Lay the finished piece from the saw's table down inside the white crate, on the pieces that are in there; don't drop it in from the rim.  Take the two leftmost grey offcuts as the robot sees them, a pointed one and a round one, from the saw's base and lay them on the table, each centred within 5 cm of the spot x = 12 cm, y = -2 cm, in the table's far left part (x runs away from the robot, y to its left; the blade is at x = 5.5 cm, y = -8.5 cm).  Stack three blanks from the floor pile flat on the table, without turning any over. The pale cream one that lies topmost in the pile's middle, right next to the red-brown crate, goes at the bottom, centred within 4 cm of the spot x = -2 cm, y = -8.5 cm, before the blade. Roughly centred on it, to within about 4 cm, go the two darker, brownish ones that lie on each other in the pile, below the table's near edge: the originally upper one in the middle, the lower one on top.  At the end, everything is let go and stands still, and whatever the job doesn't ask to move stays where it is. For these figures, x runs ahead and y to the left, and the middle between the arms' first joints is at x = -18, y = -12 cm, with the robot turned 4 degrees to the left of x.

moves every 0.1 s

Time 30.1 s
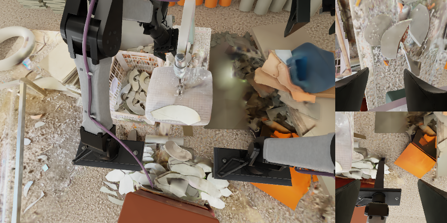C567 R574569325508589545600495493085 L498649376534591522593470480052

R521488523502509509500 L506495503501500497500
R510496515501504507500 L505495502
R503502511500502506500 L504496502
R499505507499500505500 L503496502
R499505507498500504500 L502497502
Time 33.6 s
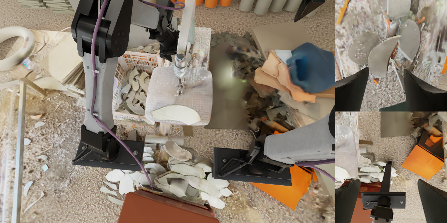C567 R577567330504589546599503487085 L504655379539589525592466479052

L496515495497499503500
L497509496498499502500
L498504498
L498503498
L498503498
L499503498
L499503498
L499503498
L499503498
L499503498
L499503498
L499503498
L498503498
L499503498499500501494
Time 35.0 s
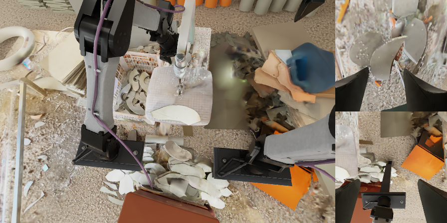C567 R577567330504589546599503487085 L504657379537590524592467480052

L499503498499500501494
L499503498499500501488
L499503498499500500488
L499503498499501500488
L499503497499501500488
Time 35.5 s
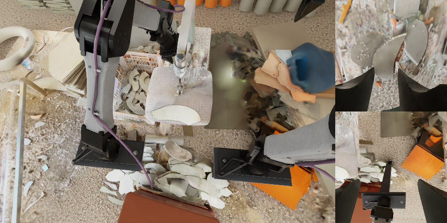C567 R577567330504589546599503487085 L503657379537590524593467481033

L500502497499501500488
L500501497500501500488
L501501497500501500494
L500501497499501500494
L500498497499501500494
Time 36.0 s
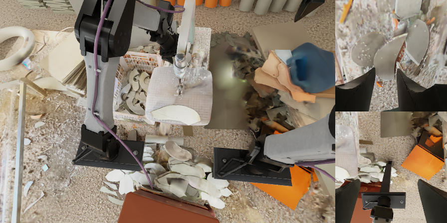C567 R577567330504589546599503487085 L503657379536590524593468481031

L500496497500501500504
L499490499
L498485499
L497478500
L497471501
L498472505
L501472511505500497500
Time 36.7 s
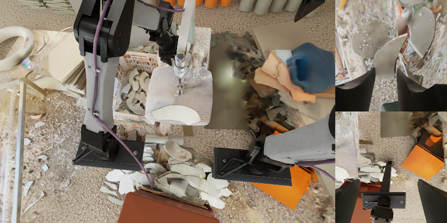C567 R577567330504589546599503487085 L502657376534592520593469482031

L502472513506500497500
L502472513506499497500
L502472513506499497500
L502472513506499497500
L504473515507499497500
L505476514507500497500
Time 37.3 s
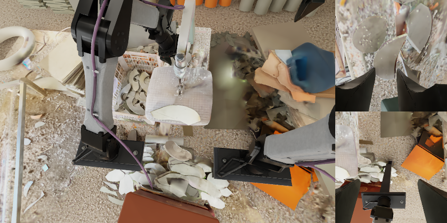C567 R577567330504589546599503487085 L502654376535592520593469481031

L504482512505500497500
L502491507503500498500
L501498503
hold
hold
L490493498499500501500
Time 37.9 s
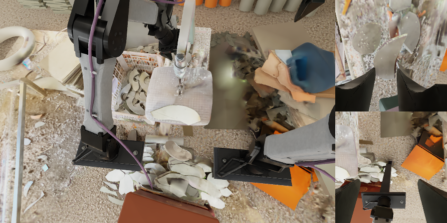C567 R577567330504589546599503487085 L502650378536590523593468480031

L481485494499500504500
L473469485500500509500
L471456478503500512500
L470462464507499516500
L469476451507498519500
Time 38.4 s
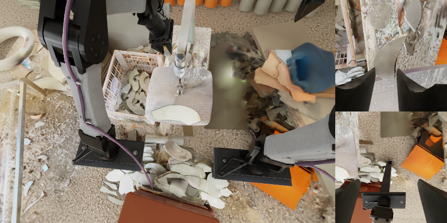C567 R577567330504589546599503487085 L493633371529592528595477480031

L469497438505497520500
L472508435504497519500
L474513439504495516500
L477514446504494513500
L485515457503493511500
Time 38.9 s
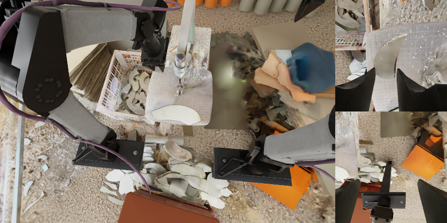C567 R577567330504589546599503487085 L486631348515592537597493478031

L490517464501493509500
L492523477500494507500
L491528486499494506500
L490528490498495506500
L491527489496496506500
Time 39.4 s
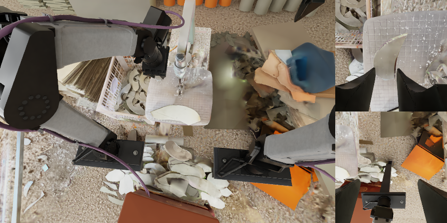C567 R577567330504589546599503487085 L486634344512590542598496481031

L491525488495497506500
L491524488495497506500
L491522488495498506500
L491521488495498506500
L491521488495498506500
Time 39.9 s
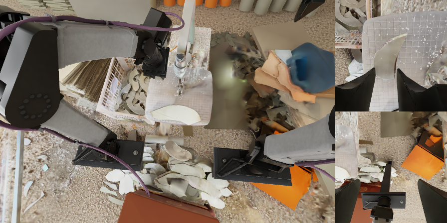C567 R577567330504589546599503487085 L486635344511590542598496481031

L491521488495498506500
L492517490496498505500
L495509495498498503500
L498503499
hold
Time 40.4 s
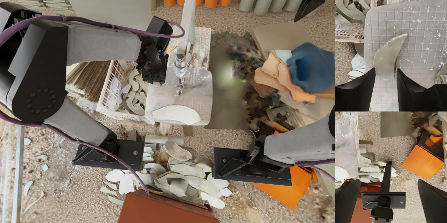C567 R577567330504589546599503487085 L484640341506592538599500484031

hold
hold
hold
L500500499500500500514
L500500500500500500513
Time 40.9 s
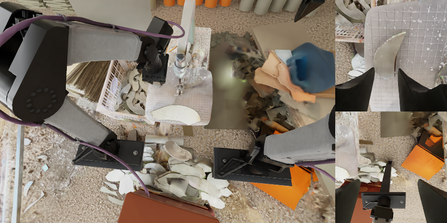C567 R577567330504589546599503487085 L483640341506592538599501484039

L500500500500500500509
hold
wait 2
L500496500
L500492500
L500483500
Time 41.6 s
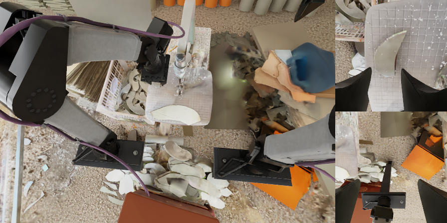C567 R577567330504589546599503487085 L483640340505593537599501484043

L501475502
L497470519503493495500
L494467536506485491500
L491472550504473489509
L492479557500465487509
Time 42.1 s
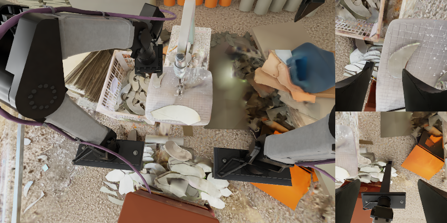C567 R577567330504589546599503487085 L478634348501593537600499502049

L500489562497461486511
L505495560495459486506
L513499558494458485509
L517501557494456485506
L521507552494456484507
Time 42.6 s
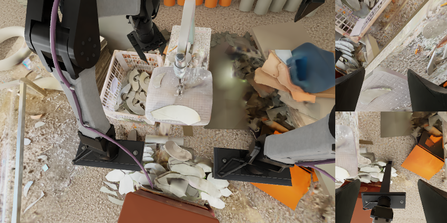C567 R577567330504589546599503487085 L479636368495596526588492547063

L524511547493455484500
L527515539491455483500
L530518535490455482500
L530516529491458482500
L529514525491461483500
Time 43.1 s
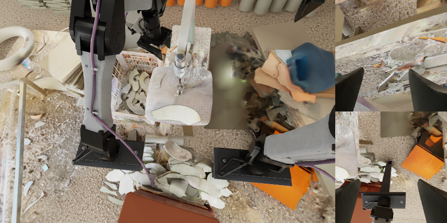C567 R577567330504589546599503487085 L490647383500599510546491588067

L524508520492468486500
L520505518494473487500
L514499513496482491500
L509495509498489493500
L506493507499494495500
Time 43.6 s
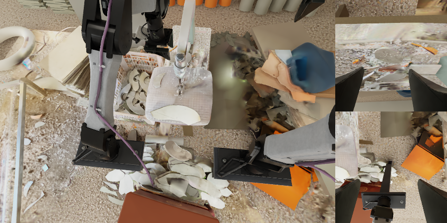C567 R577567330504589546599503487085 L495651386506600505521494598067

L504493506500497496500
L504493506500498496500
L503494505500499496500
L502496504500499497500
L500498502
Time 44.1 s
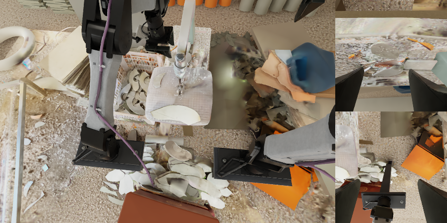C567 R577567330504589546599503487085 L496649388509599505519493598067

hold
hold
hold
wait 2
L501508500500504501500
L502515500500507502500
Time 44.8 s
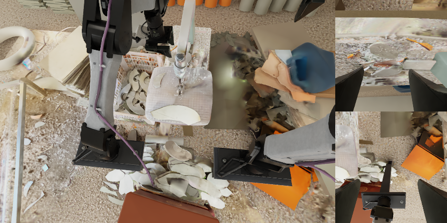C567 R577567330504589546599503487085 L496650388510599504519494598067

L502520499500510503500
L502519498500511503500
L503514499501511502500
L503510501503508502500
L503508503503506501500
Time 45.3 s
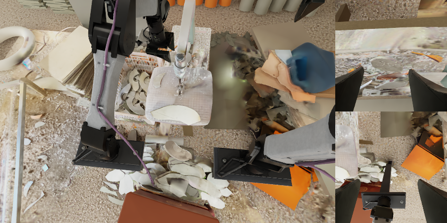C567 R577567330504589546599503487085 L496657387509600502526496597067

L503509501502505502500
L503511499501504502500
L504511500502504502500
L504508501502504502500
L503505499502504502500
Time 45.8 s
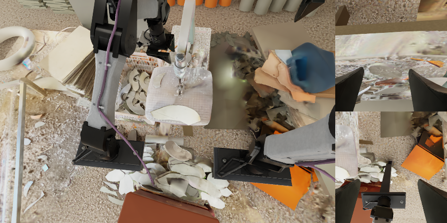C567 R577567330504589546599503487085 L496659388509600502526496596067

L503504499502504502500
L503503499502504502500
L503503498502504502500
L503502498502504502500
L501503497501503502500
